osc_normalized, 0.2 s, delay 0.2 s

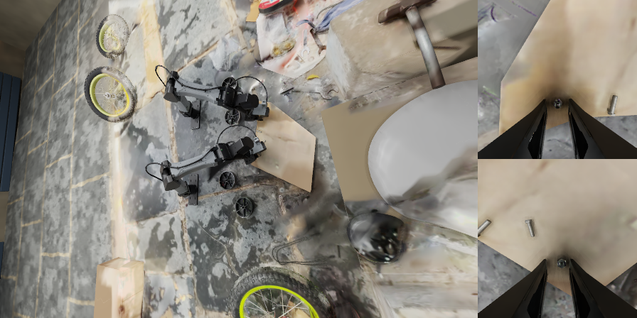R 443 -39 21, 31 14 -94, 42 -91 0, 35. L 467 159 21, 34 -6 -94, -18 -98 0, 34. Camera 734 -173 842, -44 11 -89, 90 1 -44

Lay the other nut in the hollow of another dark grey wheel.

[-0.007, 0.018, 0.015, 0.008, -0.024, -0.011, 1.00, 0.003, 0.012, 0.005, 0.015, -0.016, 0.002, 0.70]
